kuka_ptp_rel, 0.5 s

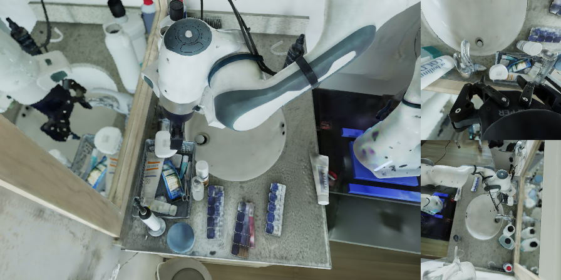R joints 2 17 10 -108 -14 133 11, 652 116 166, 18 -7 -98, -13 99 -10, 88. Camera 518 457 788, 5 -46 -89, -99 -12 0

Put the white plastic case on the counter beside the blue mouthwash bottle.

PTP_REL {A1 0.20, A2 2.37, A3 -0.26, A4 0.36, A5 -1.04, A6 2.01, A7 0.55}
